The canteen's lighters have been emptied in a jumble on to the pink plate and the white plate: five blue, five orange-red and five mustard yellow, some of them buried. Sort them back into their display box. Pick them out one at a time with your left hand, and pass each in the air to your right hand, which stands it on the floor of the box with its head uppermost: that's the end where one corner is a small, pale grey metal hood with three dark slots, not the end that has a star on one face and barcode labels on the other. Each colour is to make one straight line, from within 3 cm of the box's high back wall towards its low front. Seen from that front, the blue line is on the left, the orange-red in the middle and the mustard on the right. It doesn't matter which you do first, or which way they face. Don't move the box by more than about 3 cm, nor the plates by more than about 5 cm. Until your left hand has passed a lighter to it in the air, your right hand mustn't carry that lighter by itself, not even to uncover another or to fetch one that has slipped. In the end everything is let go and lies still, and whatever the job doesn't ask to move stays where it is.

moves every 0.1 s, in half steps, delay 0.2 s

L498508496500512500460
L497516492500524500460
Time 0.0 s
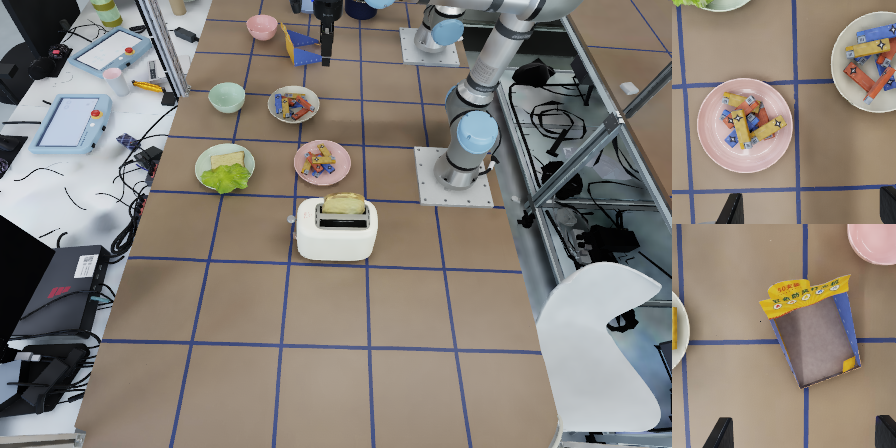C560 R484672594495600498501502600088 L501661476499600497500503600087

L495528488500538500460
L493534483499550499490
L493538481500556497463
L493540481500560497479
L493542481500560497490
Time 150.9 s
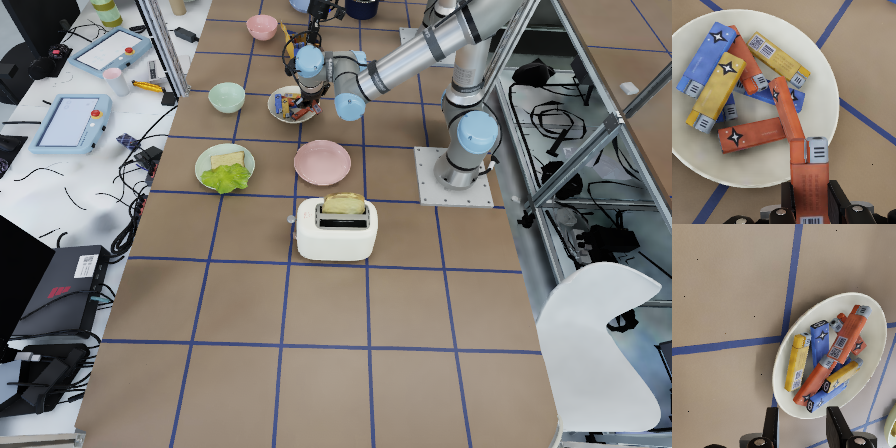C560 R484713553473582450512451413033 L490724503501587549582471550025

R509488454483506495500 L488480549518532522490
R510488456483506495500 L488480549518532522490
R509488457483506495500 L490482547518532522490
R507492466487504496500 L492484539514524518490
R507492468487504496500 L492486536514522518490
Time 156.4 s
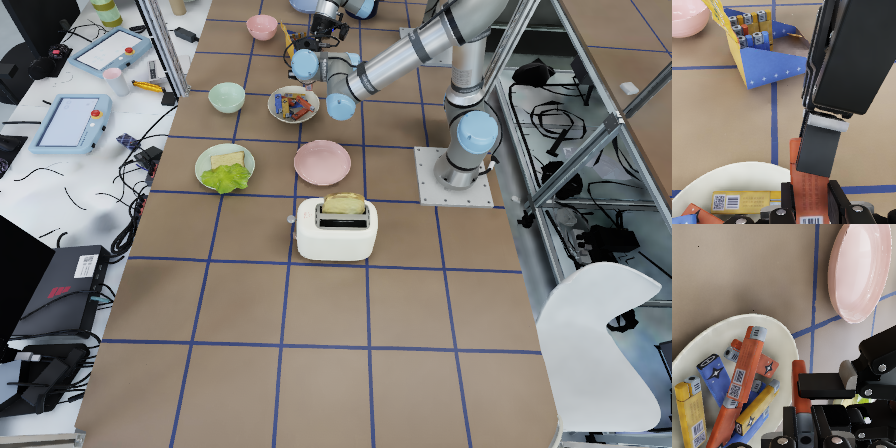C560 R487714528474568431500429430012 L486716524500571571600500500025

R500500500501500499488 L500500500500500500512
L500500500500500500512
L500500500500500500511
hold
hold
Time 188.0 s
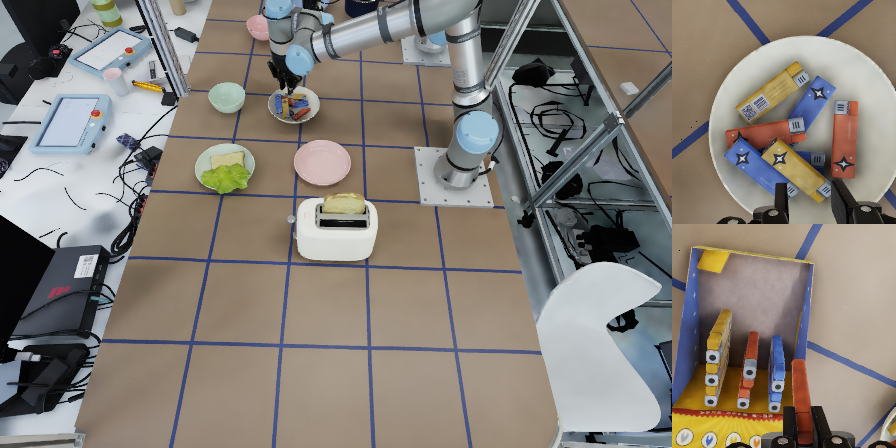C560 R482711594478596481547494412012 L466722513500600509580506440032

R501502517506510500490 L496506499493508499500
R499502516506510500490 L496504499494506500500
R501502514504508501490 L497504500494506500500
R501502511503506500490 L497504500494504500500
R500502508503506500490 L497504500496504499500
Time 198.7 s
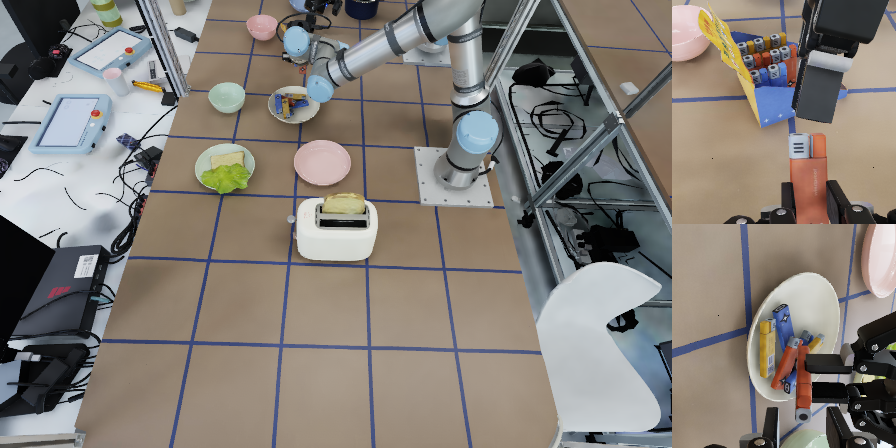C560 R480709557474569433501430428033 L479716547500572570600500499024

R500496497
hold
hold
hold
R498504496496500499500
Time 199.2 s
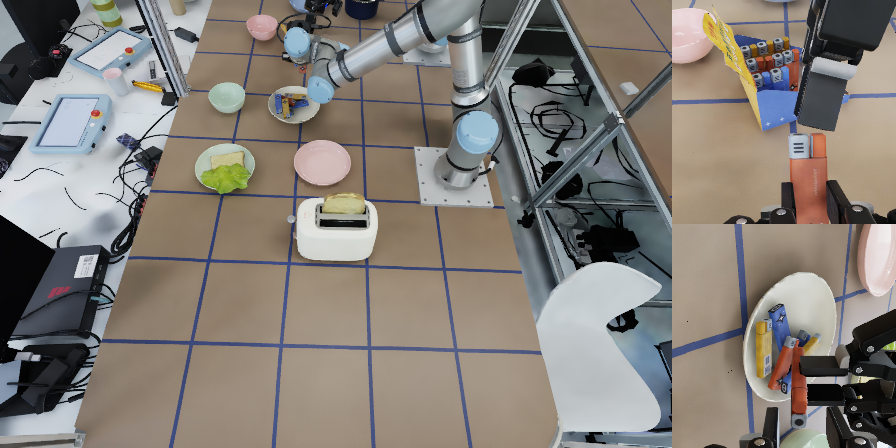C560 R480709556474569432500430429033 L479716547500571570600500500024

R498512493493500499500
R498520487490500499500
R498526482490500499500
R497528479492500500500
R497528476494500500500
R499522480497500500491
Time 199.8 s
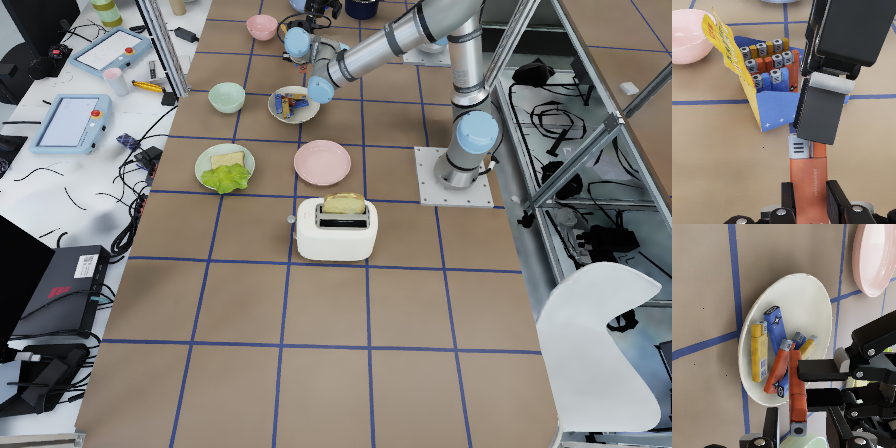C560 R480711555474566430500427432033 L480716548500571570600500500024

R501516484497500500491
R501510490499500499486
R500508494500500500486
R500504497500500500475
R500504497500500500475
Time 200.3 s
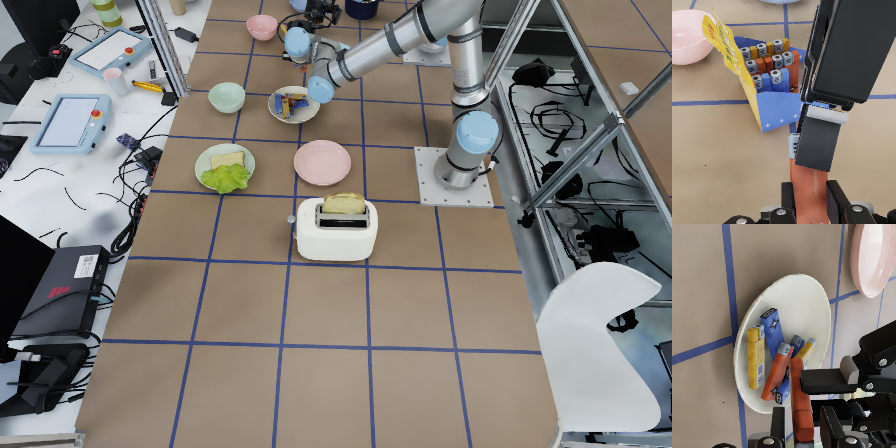C560 R480713552474565428500426433024 L480716548500571570600500500024

R500502500500500500480
R500502500500500500481
R500502500500500500488 L499500499500500500514
R500502500500500500488 L500500500501500499514
R500502500500500500488 L500500500501500499514
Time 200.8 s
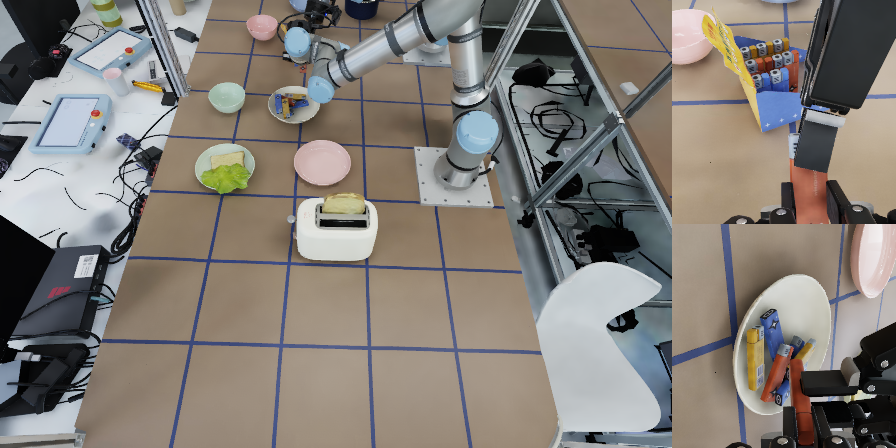C560 R480714552474565428500426433012 L480716547500571570600500500025

R501500501 L500500500501500499514
L500500500501500501513
hold
hold
hold
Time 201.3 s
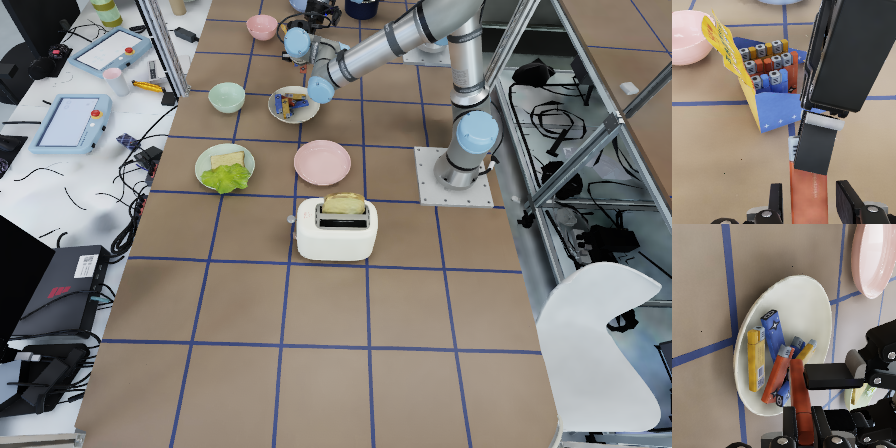C560 R480714552474565428500426433012 L480716548500571571600500500039

hold
hold
hold
hold
hold
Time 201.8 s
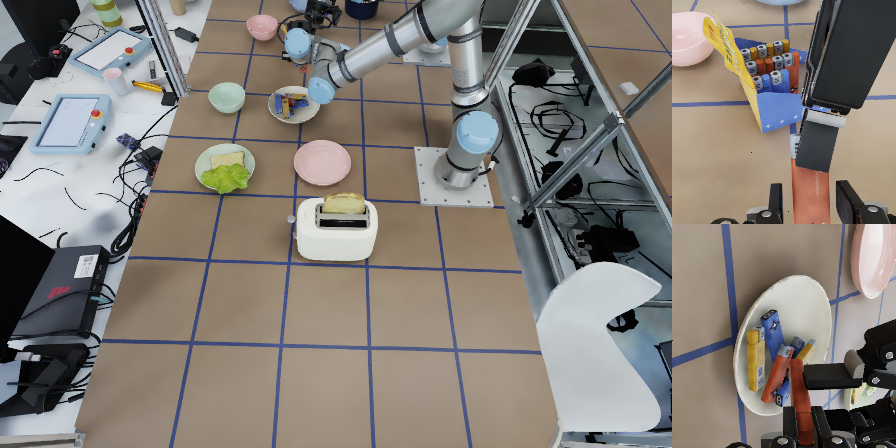C560 R480714552474565428500426433012 L480716547499571571600501500039

hold
R499502507 L500500492
R499502513 L499500480
R500502521 L499500475497508506500
R500500527503498500490 L499498472494514513500
R500500533507498501490 L497498476490526523500
R500500535510496504490 L497498479487534532500
R502500537514496505490 L496496483485542538500
R503500538516496506490 L495496485485546540500
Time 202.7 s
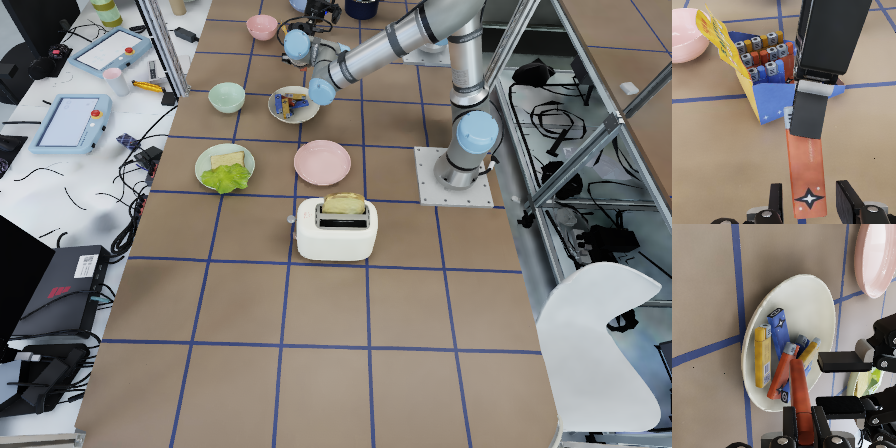C560 R480714556474566429501427432012 L480717544500573569600506493039

R503498538519496506490 L495496488484550542500
R506498538519496506490 L494496489484550542500
R506500538519494506490 L494496489484552542500
R506500538519494506490 L492494488484552542500
R506500538520494505490 L492494488482554541500
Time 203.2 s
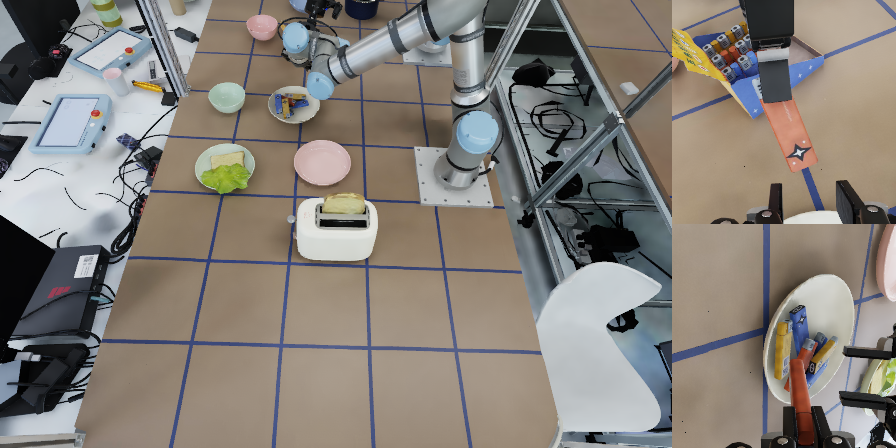C560 R481714562474571435505434425012 L479717541501579562590526466039

R506500538520494505490 L491494489484554539500
R506498538520494505490 L491496489484554539500
R506496538519494506490 L491496489483556536500
R506496538519494506490 L490496491483556536500
R506496538519494506490 L490496491482556535500
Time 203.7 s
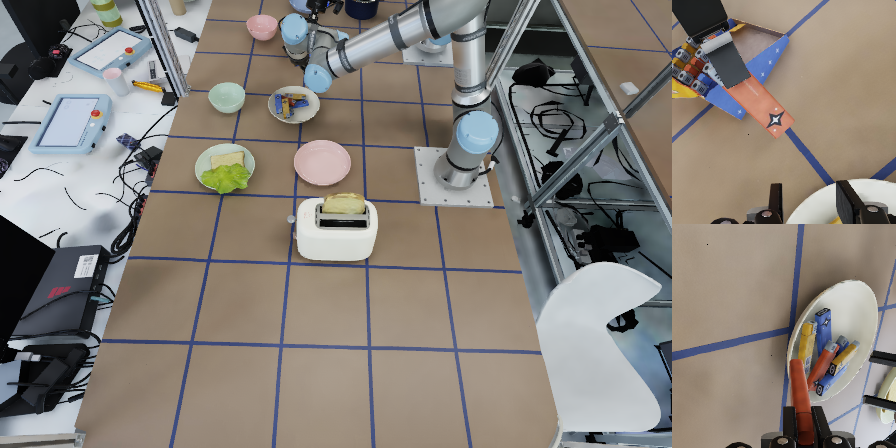C560 R482714567474577442509442419012 L478717539501584554570539440039

R506498538520494505490 L491496492483558533500
R506500538520494505490 L491498492483558533500
R506500538520494505490 L492498490483558531500
R506498538520494505490 L491500489483560531500
R506496538520494505490 L491500489483560531500
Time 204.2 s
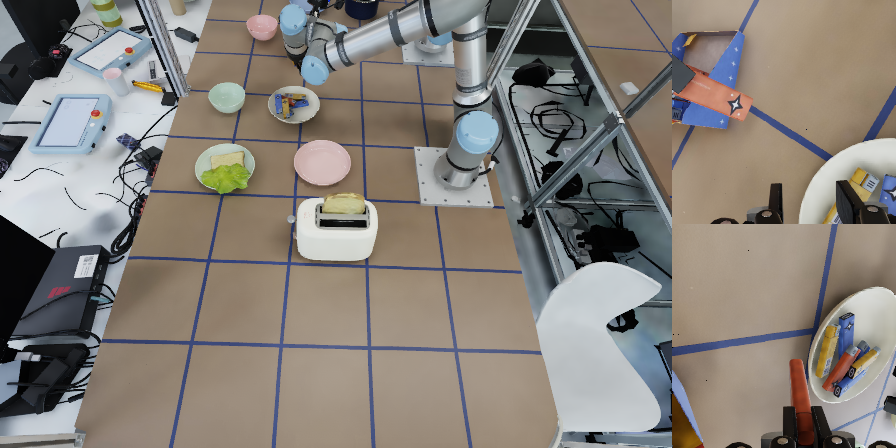C560 R483714572474581448513450415012 L477717538500588547545542421039

R506496538519494503490 L491500489483560528500
R506496538519494503490 L490500491483560528500
R506496538519492503490 L490500491483560525500
R506498538519492503490 L491500492483562525500
R506498538519492503490 L491500492484562523500
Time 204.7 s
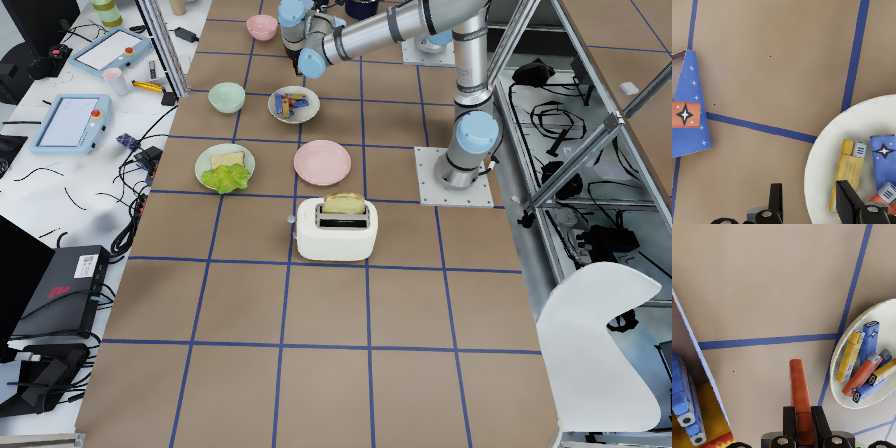C560 R484713578474586456517459410012 L476718536500592538508538408039

R505498539520492505490 L492498490483562522500
R505496539520492505490 L491498489483562522500
R505496539520492502490 L491498489484564521500
R506496538520494502490 L491500489483564519500
R506496538520494502490 L490500491484564518500
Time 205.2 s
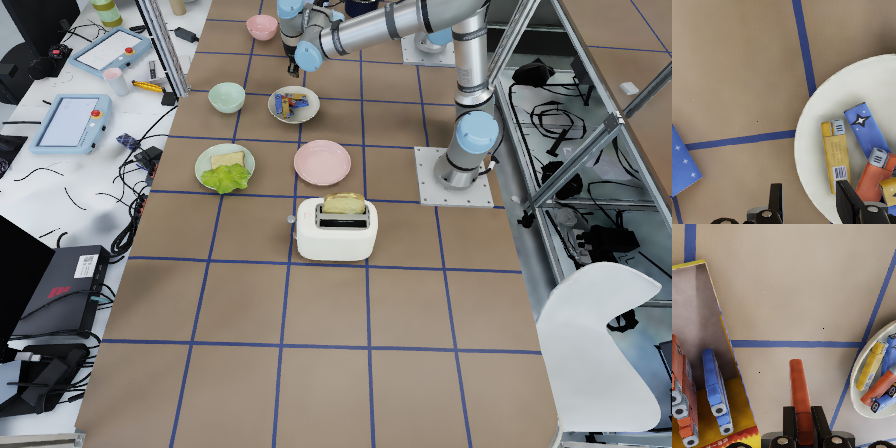C560 R485713584474589464522469408012 L474718534501595530474529408039

R506496538520492502490 L491500492482564516500
R506496538520492502490 L491500492482564516500
R505496537520492502490 L491500492484564515500
R505496537520492502490 L491500489482564514500
R505498537518492500490 L491498489484564512500
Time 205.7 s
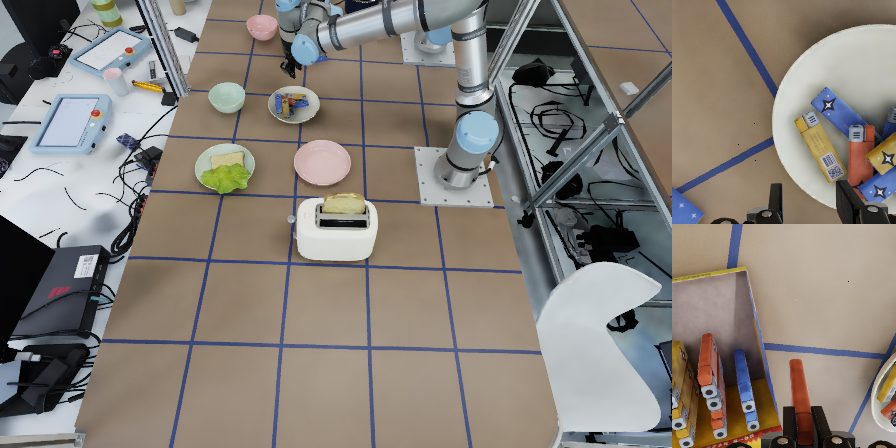C560 R487713590474592472525478406012 L473718532501598521443517420039

R504498528514494502490 L493498493486550509500
R504498525513494501490 L493498493488548508500
R504498525513494501490 L494498495489544506500
R504498522513494501490 L494498495490540505500
R503498524513494501490 L494498495490540505500
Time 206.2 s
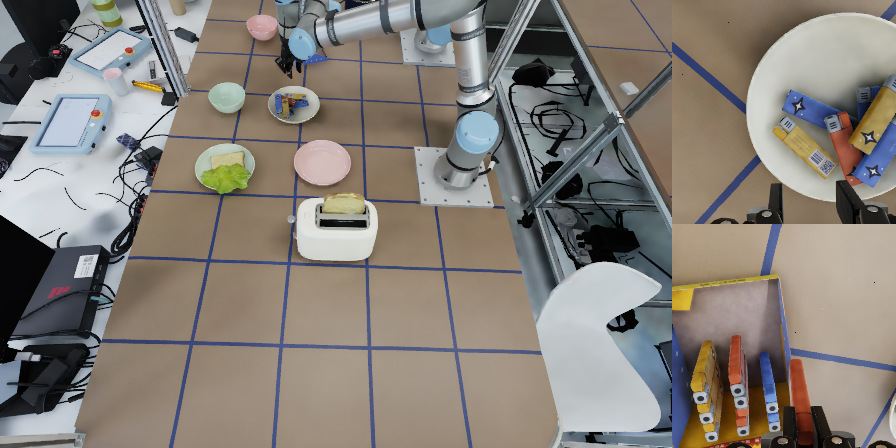C560 R487712594475594478528485405012 L472718531500599514424509436039

R504498522511496499490 L494500495490538505500
R503496521510496501490 L496500496490536505500
R502496518510496501490 L494500497492534503500
R501496517508496500490 L494498497492530503500
R502498515508496500490 L494498497493528502500
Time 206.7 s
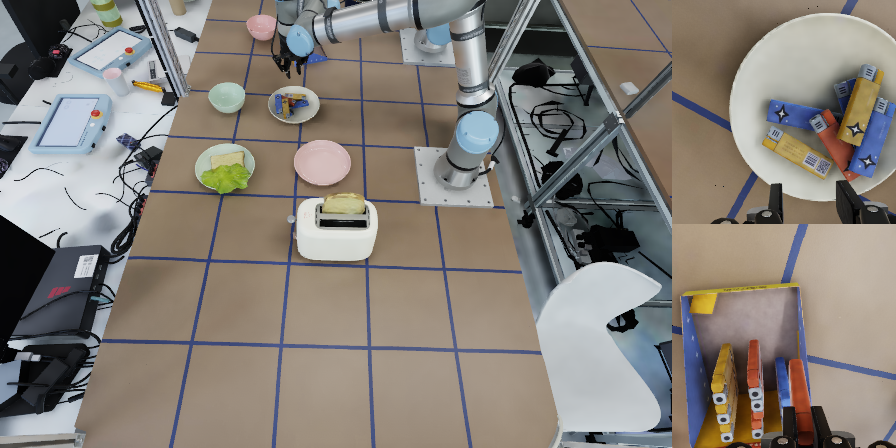C560 R488712597475595483531491405012 L472718530500600509412505452039

R501498514507496501490 L496498499493526502500
R501498514507496501490 L497498497493524502500
R501498511507498501490 L497498497494522500500
R501498511506498500490 L497498497496520502500
R502500510 L497498500496516502500
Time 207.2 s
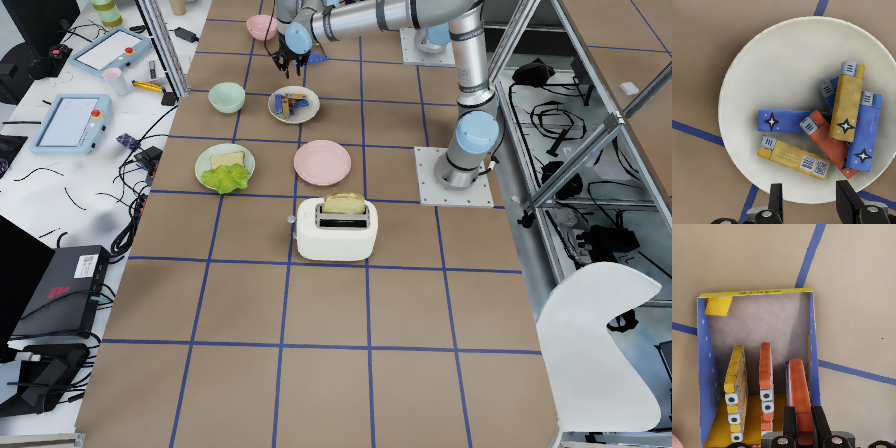C560 R488712599475596486532495406012 L471718529501600505406502465039

R500500508506498500490 L497498500497514500500
R502498507 L497498500497514500500
R500498508 L497498500497514500500
R500498508504498501490 L497498500497516500500
R500498508 L497498500496516502500
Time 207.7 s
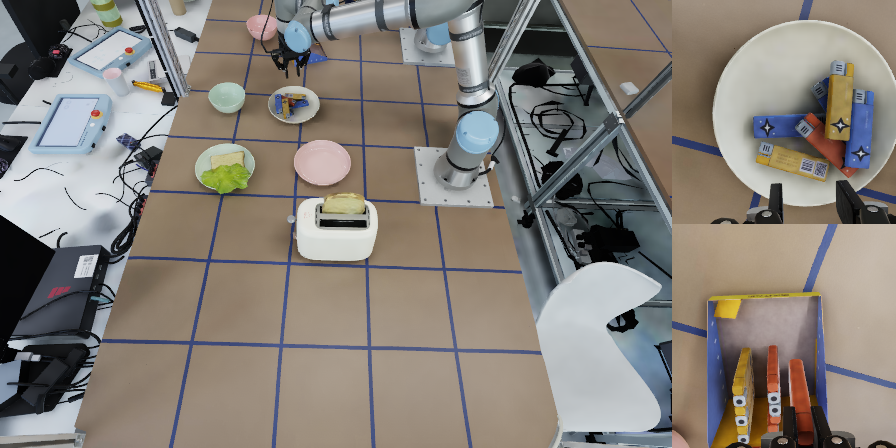C560 R489712601476596488533497406012 L471718529501600503404501472039

R500498508506498500490 L497500500496516502500
R500498508 L496500499496516502500
R500500508506498500490 L496500499496516502500
R500498508 L496498499497514500500
R500498506 L497498500497510500500
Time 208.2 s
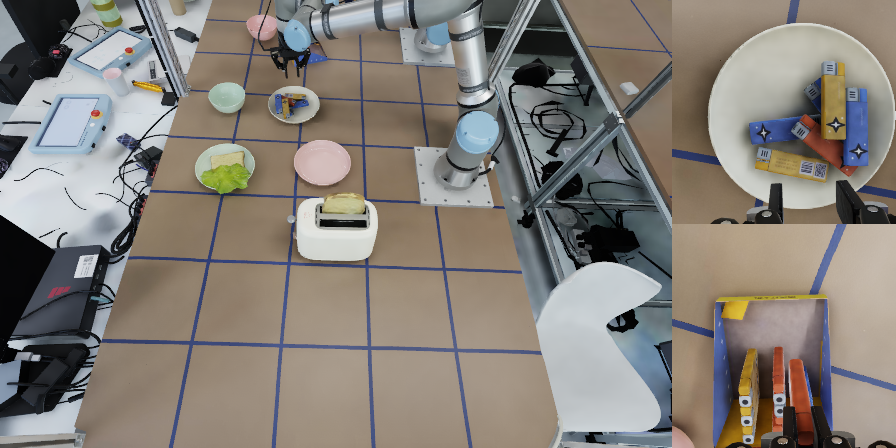C560 R489712602476597490534499406012 L471719528500600501402500481039

L499498501499506499500
hold
hold
hold
hold
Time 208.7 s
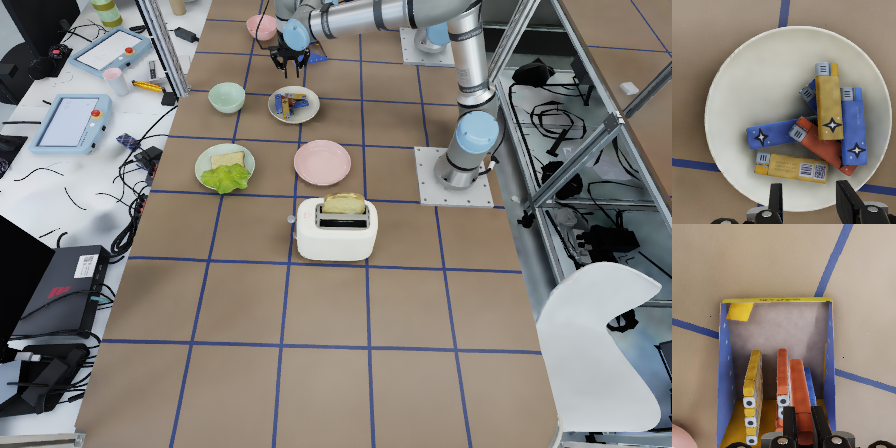C560 R489712603476597491534500406012 L470719528501600500401501484039

hold
hold
hold
R499508501 L493504496500500503540
R497518503 L484508491500500506540
R496528507 L474514487499500507540
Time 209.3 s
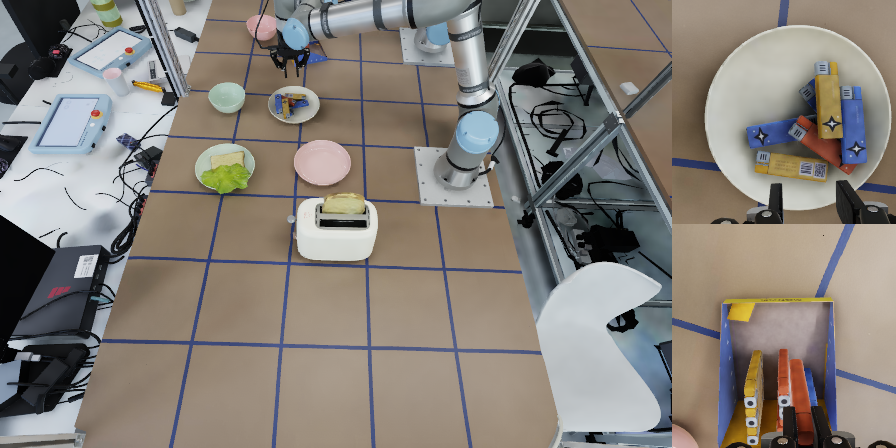C560 R489712603476597491534500406012 L470718529501600500401501484039

R496540510 L469518483498500509540
R495544512 L464522481498500509537
R495546512 L462522479498500509521
R496548510 L462524479499500510509
R498548509 L461524481499500510509
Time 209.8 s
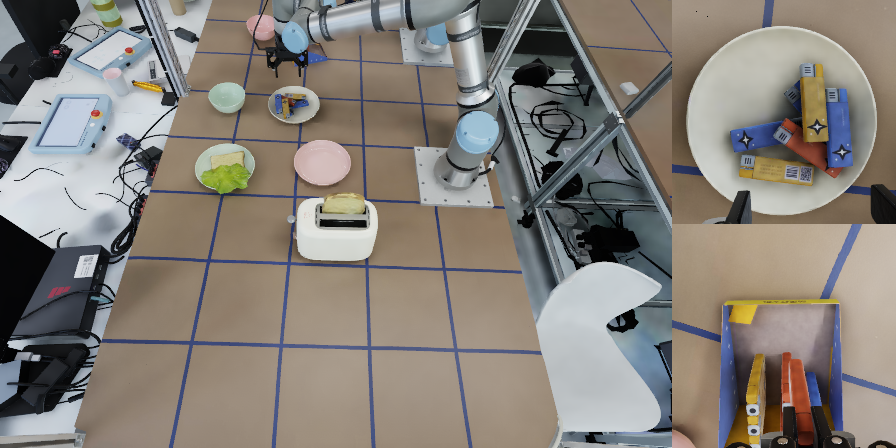C560 R488716604476597491535500406012 L466720527497600499401496484078

R497550506 L461524481499500510500
R499550504 L459524479498500511500
R499550501 L461524478496500510500
R500550500 L461524478496500510500
R499550499 L461524478498500509500
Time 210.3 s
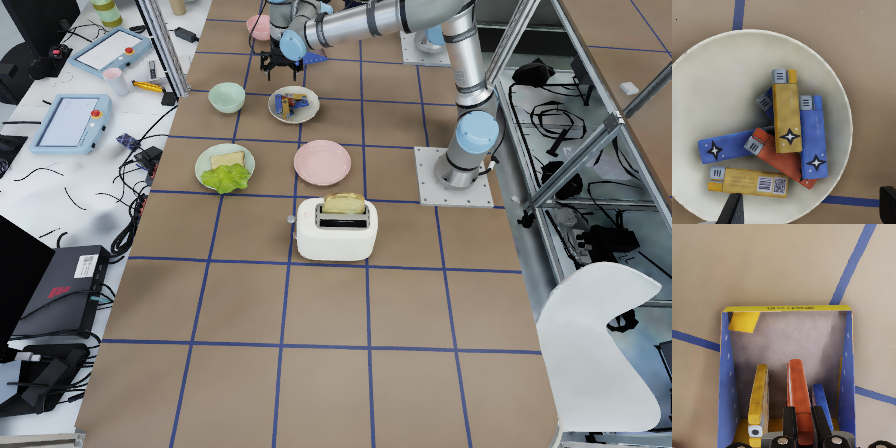C560 R488724605476597491535500406012 L459724524491600498402490485087

R496550499 L461524478499500510500
R496546499 L459522479499500510500
R494542497 L459522479499500510500
R496536496 L461522481499500510500
R497530497 L461524481496500510500
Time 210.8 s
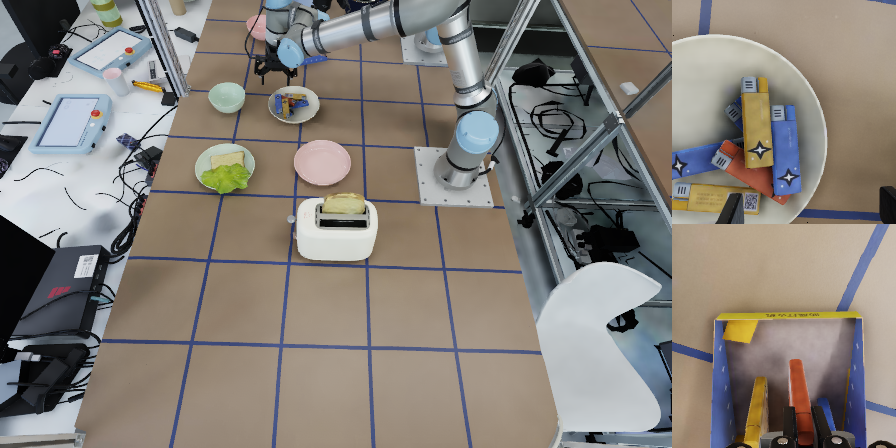C560 R487730605476597491534500406012 L453727522485599498402485485087

R498526496 L462524479496500510500
R500522497 L461524478496500510500
R501516499 L459524479498500511500
R501512499 L459524479499500510500
R501508499500498500514 L461524481499500510500
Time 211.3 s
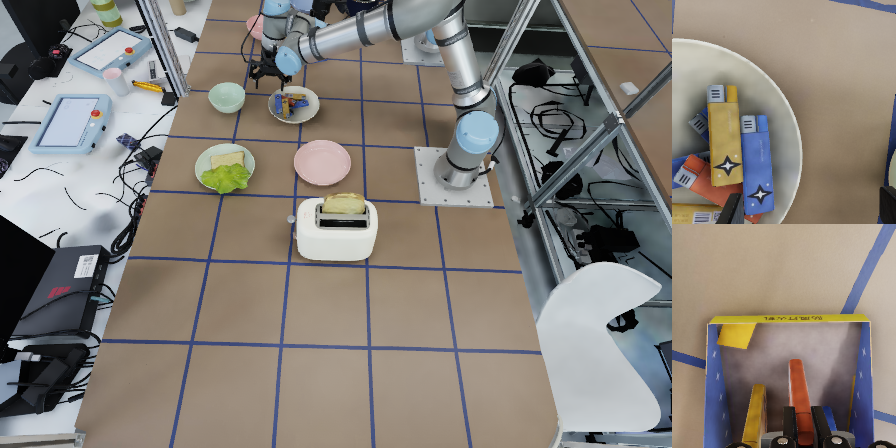C560 R487734605476597491534500406012 L447730519480598497403480485087

R501506499500498500506 L462526482499500510500
R501504499500498500506 L465530482499500510500
R501504499500500500506 L467532483498500511500
R501496499 L472536486498500509500
R500490500 L478542488497500506500
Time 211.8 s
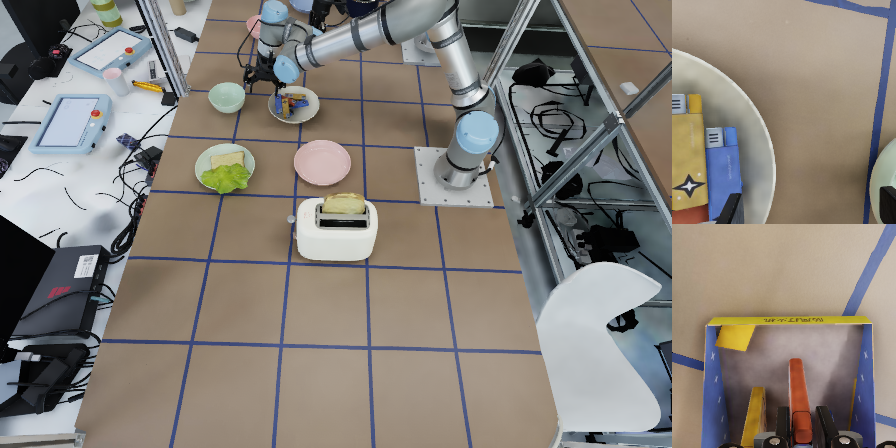C560 R487734605476597491535500406019 L442734517475597496404475485087

R500480500 L484540491
R500470500 L487538494
R497460500 L491532495
R497454500 L493526496
R500452500500500500516 L493520496
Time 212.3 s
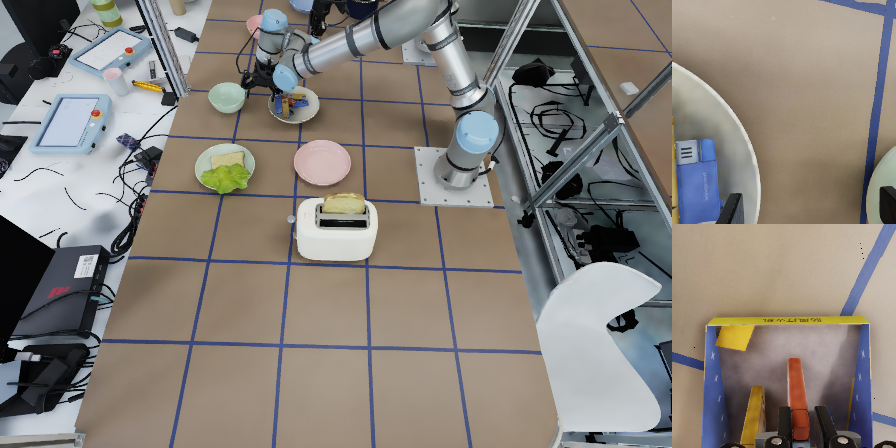C560 R487732605476597491535500406018 L439739516473596495405473485087

R500450500500500500516 L493518496
R500450500500500500516 L497512497
R500450500500500500516 L503508497
R497448500 L508504500
R497448500 L514504499
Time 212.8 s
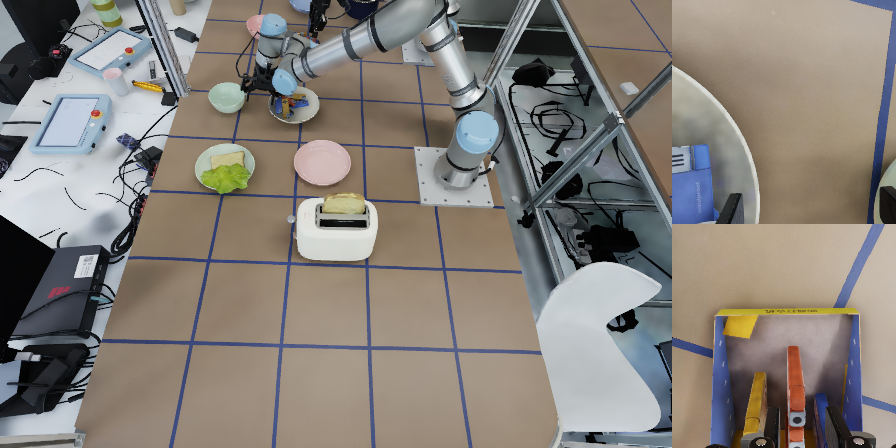C560 R487725605476597491535500406034 L439742516473596495405473485087

R497448500 L518504500
R500450500 L520500502
R500450500 L520496502
R500450500 L518496500
R500450500 L513496501
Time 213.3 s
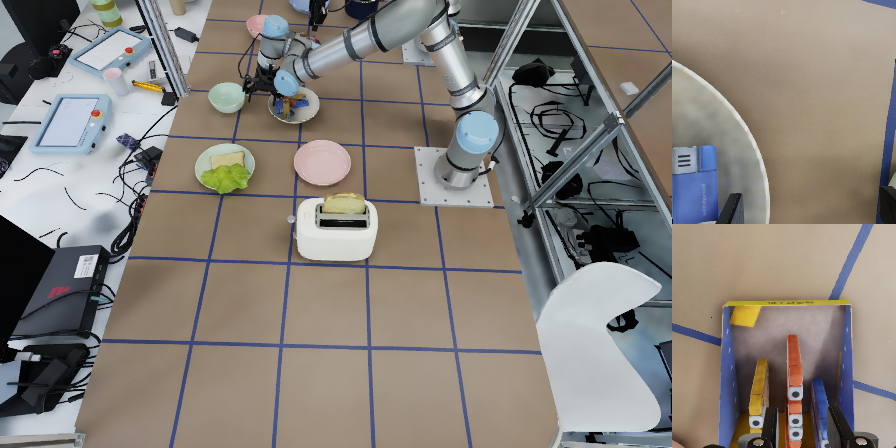C560 R487718605476597491535500406034 L441743516473596495405473485087

R500448500 L510496501
R497448500 L503488500
R497448500 L499480499
R497460500 L493470496
R500472500 L490462496
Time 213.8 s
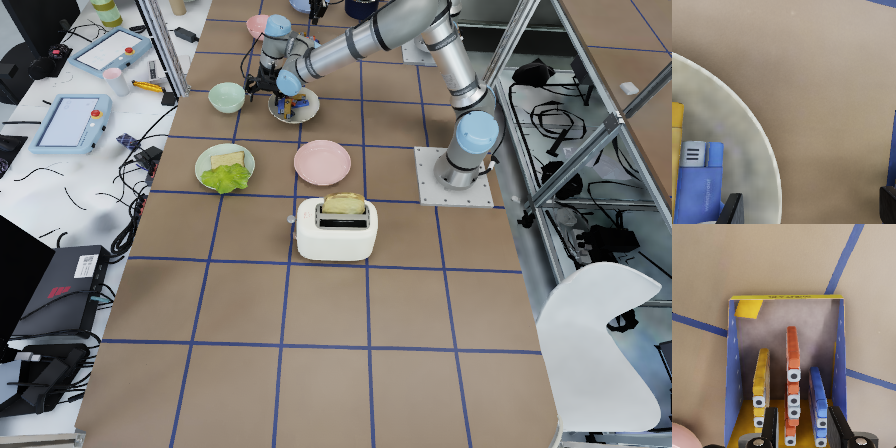C560 R487712605476597491535500406034 L442742516473596495405473486087

R500482500 L489456498
R500488500 L489452498500500500500
R500492500 L500454503500502497500
R500494500 L509456505500502494500
R500496500 L520460507501504493460
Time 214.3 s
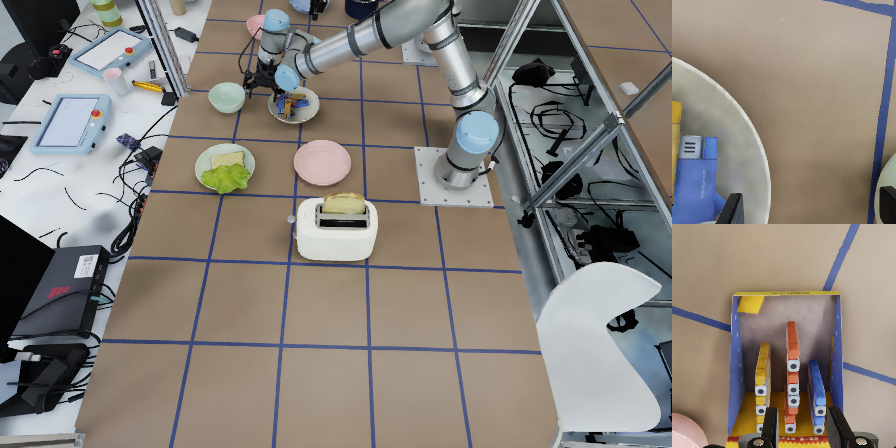C560 R487709605476597491535500406034 L441737516474596495405473486087

L527466511502504491460
L533470514501504490460
L536472517501504490490
L539474516501504490461
L539474516501504490476
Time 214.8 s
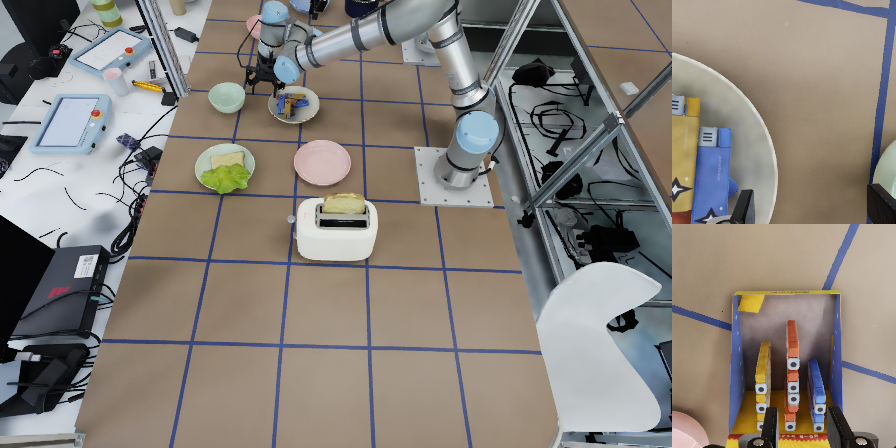C560 R487708605476597491535500406034 L445732517478597496403478487059

L539476516501506490488
L541476518501506490488
L541478518501506490500
L542478516501504490500
L542478516501504490500
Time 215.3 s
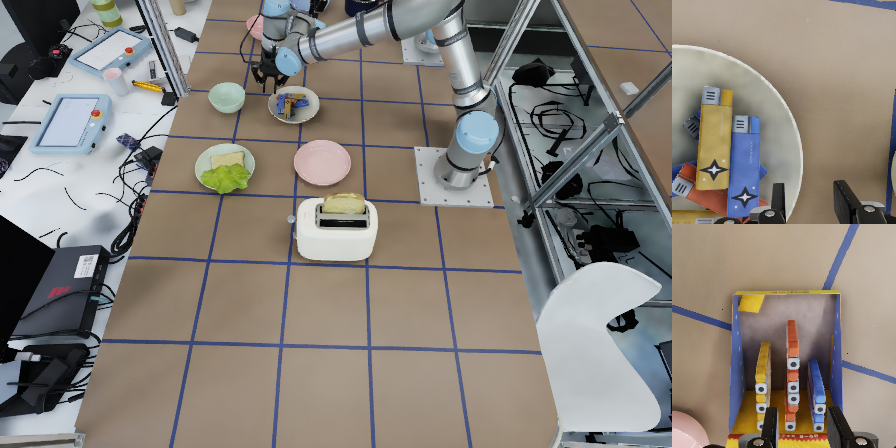C560 R487708605476597491535500406034 L450729520483599497402483490035

L542478516501504490500
L542480516501504490500
L542480516501504490500
L542480516502504491500
L542480516502504491500
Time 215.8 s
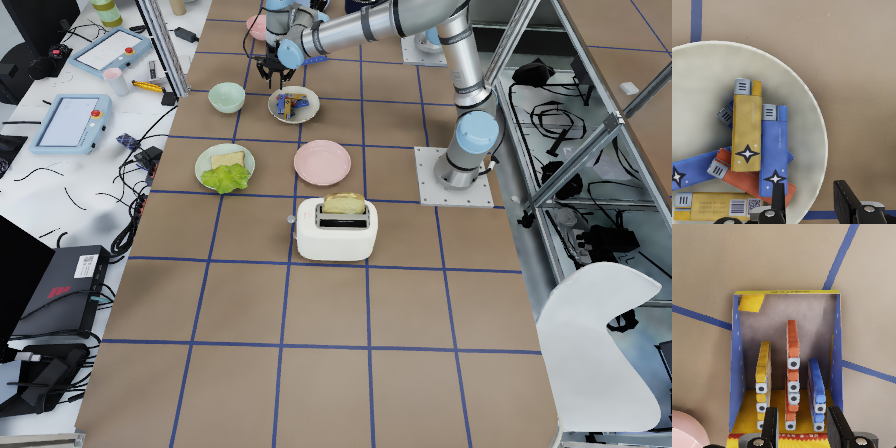C560 R487708605476597491535500406034 L457726523489599498401489492035

L533484511501504493500
L533486511501504493500
L530486511500504494500
L529486510500504494500
L526486510500504494500
